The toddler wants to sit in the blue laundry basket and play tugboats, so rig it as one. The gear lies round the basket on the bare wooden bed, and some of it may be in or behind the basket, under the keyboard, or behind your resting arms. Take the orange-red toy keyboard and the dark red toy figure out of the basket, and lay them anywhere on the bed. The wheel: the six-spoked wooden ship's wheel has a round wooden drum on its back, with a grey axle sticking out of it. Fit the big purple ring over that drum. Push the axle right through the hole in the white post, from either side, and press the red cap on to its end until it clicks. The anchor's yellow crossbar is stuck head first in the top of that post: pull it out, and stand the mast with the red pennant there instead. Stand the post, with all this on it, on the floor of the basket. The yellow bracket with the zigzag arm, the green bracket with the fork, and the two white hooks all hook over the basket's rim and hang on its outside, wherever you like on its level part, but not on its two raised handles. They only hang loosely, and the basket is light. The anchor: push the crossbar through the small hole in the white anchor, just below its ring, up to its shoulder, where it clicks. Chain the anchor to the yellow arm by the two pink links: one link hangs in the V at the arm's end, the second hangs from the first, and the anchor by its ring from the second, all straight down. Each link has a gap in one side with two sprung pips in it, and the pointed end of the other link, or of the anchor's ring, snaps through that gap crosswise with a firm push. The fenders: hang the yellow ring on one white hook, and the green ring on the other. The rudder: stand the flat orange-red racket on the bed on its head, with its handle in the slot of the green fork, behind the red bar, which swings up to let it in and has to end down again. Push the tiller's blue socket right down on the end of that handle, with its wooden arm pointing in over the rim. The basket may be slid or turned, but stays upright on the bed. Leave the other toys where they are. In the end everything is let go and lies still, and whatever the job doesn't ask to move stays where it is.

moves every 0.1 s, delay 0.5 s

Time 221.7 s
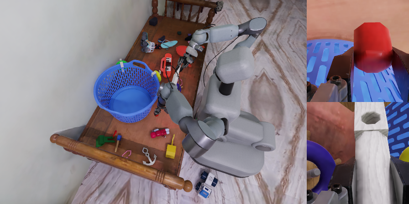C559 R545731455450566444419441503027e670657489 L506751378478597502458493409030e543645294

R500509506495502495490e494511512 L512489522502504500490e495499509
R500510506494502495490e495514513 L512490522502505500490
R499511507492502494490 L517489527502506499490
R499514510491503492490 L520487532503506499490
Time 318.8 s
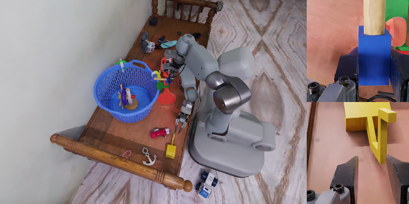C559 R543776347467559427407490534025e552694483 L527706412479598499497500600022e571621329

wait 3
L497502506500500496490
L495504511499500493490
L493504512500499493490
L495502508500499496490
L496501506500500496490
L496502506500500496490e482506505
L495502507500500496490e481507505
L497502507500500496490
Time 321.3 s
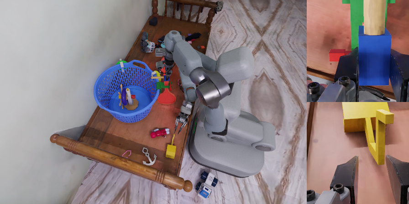C559 R543776347466559427407490534025e552694483 L523709420496600499496501600022e557625337

L502507500
L501506499
L500507500
L500508499
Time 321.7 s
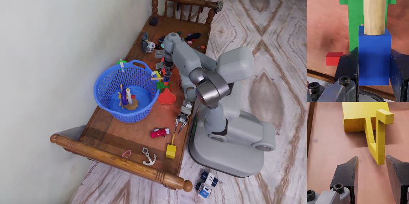C559 R543776347466559427407490534025e552694483 L523712420496600498496502600022e556626337

L500508499
L500506499
L500504499e493503497
L500503499e492504497
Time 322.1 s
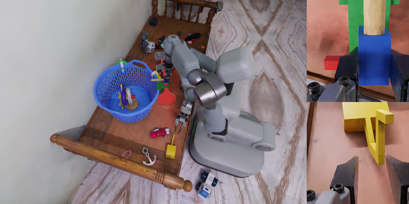C559 R543776347466559427407490534025e552694483 L523715420496600499496501600022e554627337

L501502499
hold
hold
hold
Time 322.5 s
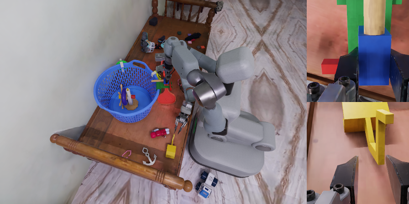C559 R543776347466559427407490534025e552694483 L523717420496600498496501600022e554627337

hold
L500501499
L500502499
L500502499500500499490
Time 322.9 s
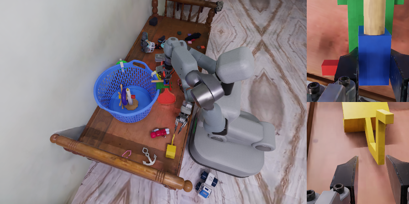C559 R543776347466559427407490534025e552694483 L524718419496600498496502600022e552628336

hold
hold
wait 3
L500500500
L500500500499500500514
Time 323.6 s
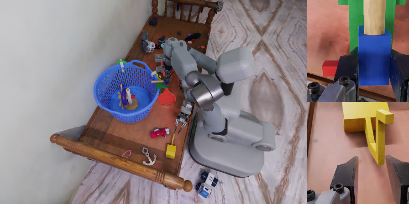C559 R543776347466559427407490534025e552694483 L524718419497600498496502600022e552628336

L500500500499500500513
L500500500500500500511
hold
hold
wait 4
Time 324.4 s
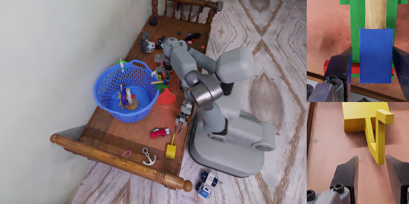C559 R543776347466559427407490534025e551695482 L524719419497600498496502600033e551628336

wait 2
R495509494
R491519487499500500500
R490523484
R491521486499501499500e492529490
R492516487e495527493
R497510492
R497506492
R497506492
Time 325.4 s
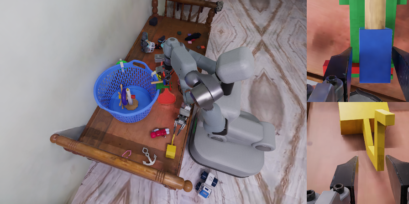C559 R539783342466558426407490535025e549700479 L524718419497600498496502600033e551628336

R498506491
R498505493
R499504493
R498504493
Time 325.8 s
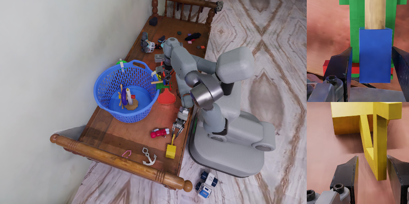C559 R537787339466558426407490535025e547707476 L524718419497600498496502600033e552628336

R499504493e499510497
R499504494e499509498
R501503496
R501501498
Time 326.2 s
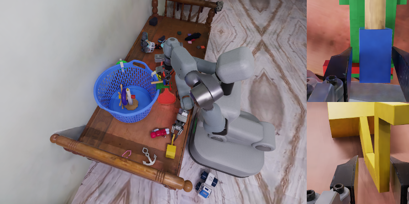C559 R536789336466558426407490535025e545709473 L524718419497600498496502600033e552628336

R502500499499499500476
R502500499499499500476
R501501500500500499486
R501502500500500499494
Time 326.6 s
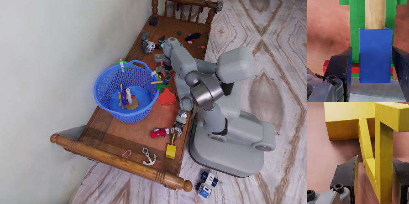C559 R535790335466558426407490536025e545711472 L524718419497600498496502600033e552628336

R501502500500500500494
R501502500501500500494
R502502500
R502502500
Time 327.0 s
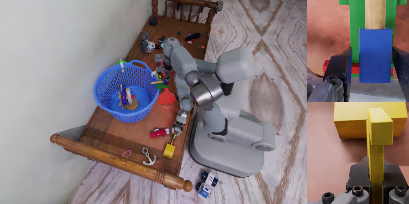C559 R535789334466557425407490535007e545711472 L524718419497600498496502600033e552628336

R502502501
R502502501
R502502500
R502502500
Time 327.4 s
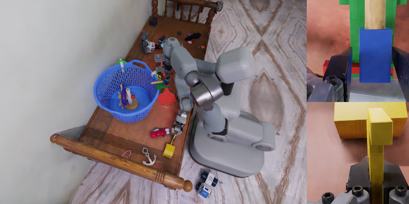C559 R535789334466557426407490535007e545711472 L524718419497600498496502600033e552628336

R502502501
R502502501
R502502500
R502502500
R502502500
R502502500
R502502500
R502502501
R502502501 L501485501
R502502501 L502470502501500499500
R502502501 L502467505
R502502501 L508471509506496496500
R502502500 L517472514509493491500
R502502500 L512477510507494493500
R502502501 L514479512508494492500
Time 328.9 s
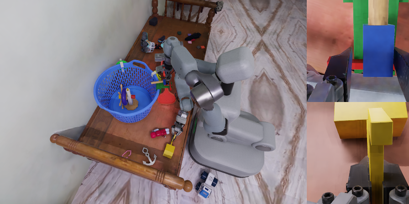C559 R535789334466557426407490535007e545711472 L524713419498600498496502600033e552628335

R502502501 L519478514511491489500
R502502500 L511485509507494493500
R501502500 L513486509507495493500
R501502501 L521480515510492489500
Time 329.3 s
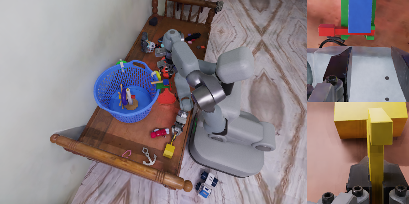C559 R535789334466557426407490535007e545711472 L530701424508599509488493599033e553627332

R502502501 L513486508507495493500
R502502500 L514486508506495493500
R501502500 L521481514509492489500
R501502501 L513486509507495493500
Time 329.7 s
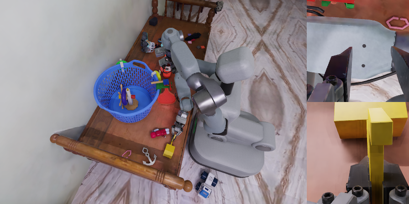C559 R535789334466557426407490535007e545711472 L536695428518596520478484596033e553628328

R502502501 L514487508507495493500
R501502500 L520480513510492489500
R501502500 L519476513511491487500e493508479
R502502501 L517476512511491487500e493509479
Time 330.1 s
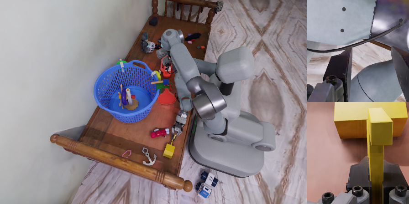C559 R535789334466557426407490535007e545711472 L543687434528589536465475590033e552629322

R502502501 L513477511511491487500
R501502500 L509477510510491488500
R501502500 L504476510510490488500
R502502501 L502475509511489488500
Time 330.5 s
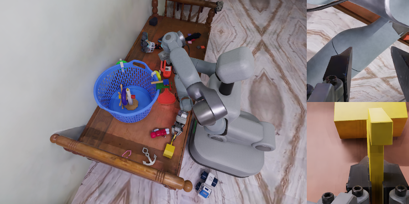C559 R535789334466557426407490535007e545711472 L550679438535579550452469582033e551630315

R502502501 L497474507510489488500
R501502500 L495474506510490489500
R501502500 L489473506510489489500
R502502501 L487474504510489488500
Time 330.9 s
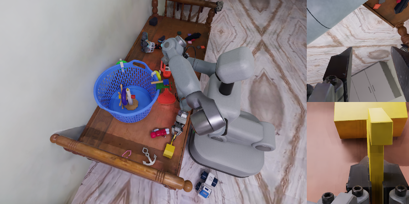C559 R535789334466557426407490535007e545711472 L553668444539562568435466568033e549634307

R502502500 L483473503510489488500
R501502500 L481474503509489489500
R501502501 L488486502505493493500
R502502500 L488485501505493493500
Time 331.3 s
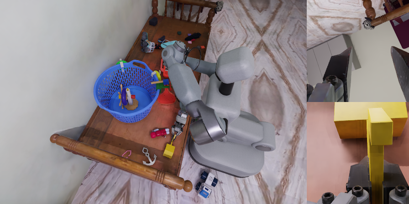C559 R535789334466557426407490535007e545711472 L550656447536543583420469551033e549637299

R501502500 L482476503508490490500
R501502501 L487484501505493494500
R502502500 L489485501505493494500
R501502500 L482476501508490490500
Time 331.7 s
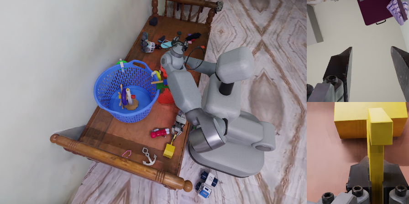C559 R535789334466557426407490535007e545711472 L543645449528527592409475535033e549641293

R501502501 L489484500506494493500
R502502500 L488486498505493493500
R501502500 L480480496508490490500
R501487501 L479479492508489490500
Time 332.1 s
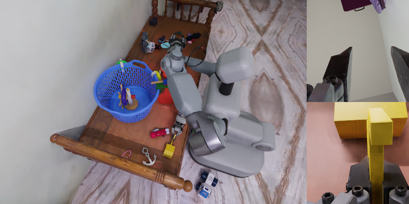C559 R535789334466557426407490535007e545711472 L536637450518515597404484521033e549642291

R501475501 L482487492506491491500
R499468499 L487489493505493494500
R498478497 L492495496503496496500
R497483500501498502494 L493496496502497496500
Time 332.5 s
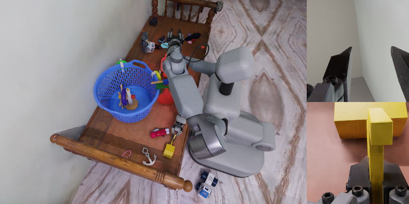C559 R535789334466557426407490535007e545710472 L528628449506503600400495506033e550644288

R496483503503497502494 L491496494502496496500
R493481503502497503494e505492509 L491496494503496497500
R495484502502498502494e505499509 L493497496502497497500
R496487501501499501494 L494499497501498497500
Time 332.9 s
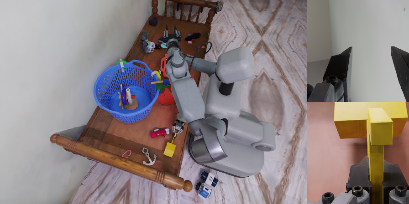C559 R536782335467560427407490534007e546705474 L522623446494495600400506495033e551645285

R497487500500498501494 L495498496501498498500
R496488501501498502494 L495498496501498498500
R495488501 L496498497501498497500
R496488500501499502494 L495498497502498497500
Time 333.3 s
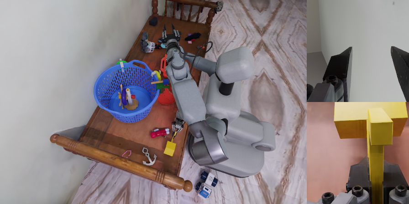C559 R535778338468563429406487530007e547701476 L519621444489492599401510490033e552646283

R497492500 L498499499
R498493498 L499501500
R499495497
R498495497
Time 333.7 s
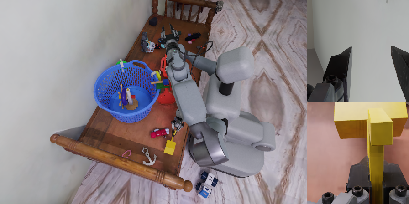C559 R534775338470564429405485527007e548699477 L517620442486491599402513487033e552647282

R498495497
R498496497
R498496497
R498496498
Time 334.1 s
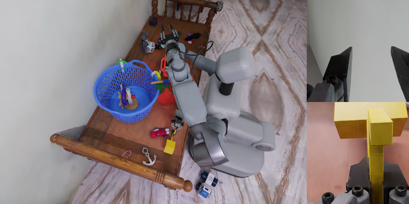C559 R534774339470565430405484527007e548697477 L516620442485490598402515487033e552647282

R498496498
R498496498
R498496498
R498496498
R498496498
R499497499
R499498499
hold
R496491507505496501494 L489495491502495496500
R492482514510492503494 L477491481505490491500
R488481512508495504494 L482491482505492493500
R490483511508495504494e511451492 L484494482504492494500
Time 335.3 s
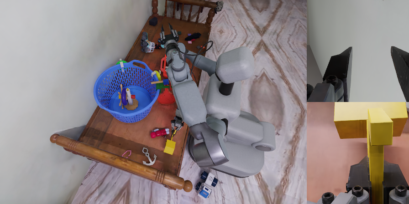C559 R534773338469564430405484527007e548695477 L516620442485490598402515487033e552647282

R493483514510493504494e515440489 L479494478505490492500
R489482514510494505494 L481493478505492493500
R490485514510494504494 L481496478504492493500
R490483513510493504494e520454486 L478495475505491492500
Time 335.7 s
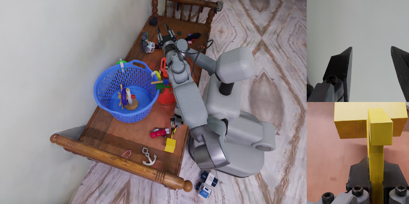C559 R531768342473570434404479518007e551685477 L509618437475487596405524479033e553649279

R490482512509493504494e522452483 L481495476504492493500
R489483514510494504494 L479496475504491492500
R489483515511494504494 L478494473505490491500
R489483513510494504494e522466482 L480494476505492493500
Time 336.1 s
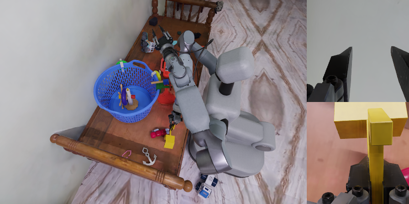C559 R530762348476578442404474504007e556667474 L500616428461485591413537469033e555651275

R490481512509493504494e524465480 L480494475505492493500
R489482516511493504494 L476495472505490491500
R489483514509494504494 L479493475504491493500
R489482513509494504494 L480495474505491492500
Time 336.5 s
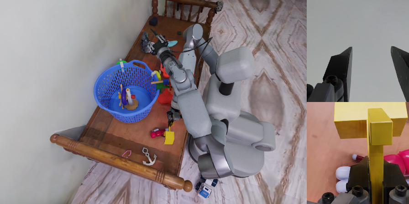C559 R526755354478584451405469490007e564652468 L490615418447485583423550460033e557653272

R490481515511493504494e520478481 L478497470506490490500
R490483512509494503494e518481482 L483497475505492493500
R489482513510494504494 L484499474505491493500
R489481516511493504494 L482503470506489490500
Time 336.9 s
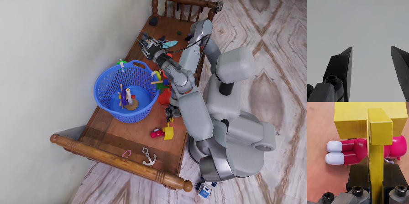C559 R523747359478589461409467475007e573640462 L481614408436487575435561455033e559654270

R491483511508494503494 L487500476505492493500
R490483513509494504494 L489502476504492493500
R490481516512492504494 L486507470506490490500
R491483511509494503494e501499498 L490503476505492493500
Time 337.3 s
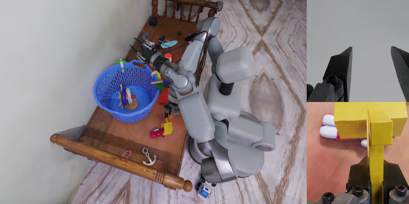C559 R520741365478593472414468461007e579634457 L473615397425491565450572452033e560655269

R490483511508495504494e497502502 L492506476505492492500
R492481513510492503494 L491511471506490490500
R493483510508494503494 L494507477504493493500
R491483510508494503494 L496510477505493492500
